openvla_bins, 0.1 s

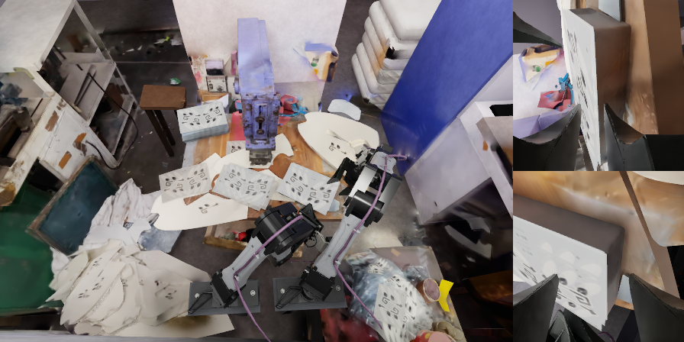R 314 61 1072, -44 20 87, 75 62 24, 69. L 201 142 1025, 65 -44 62, -16 71 68, 22. Camera 1014, -2 -50 -87

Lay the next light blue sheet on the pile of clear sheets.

128 128 129 128 128 128 198 129 126 129 128 128 128 63
